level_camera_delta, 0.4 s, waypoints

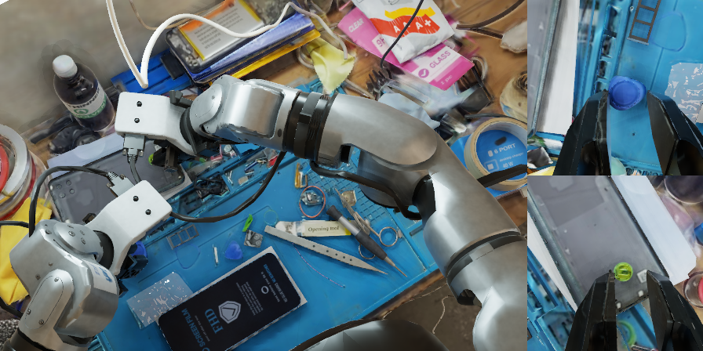R -135 660 251, -59 81 3, 5 0 100, 22. L -157 656 118, 19 96 19, 69 1 -72, 26. Camera 697, 0 95 31, 100 0 0

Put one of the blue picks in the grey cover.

R540490490499500502499 L430490545512453490495
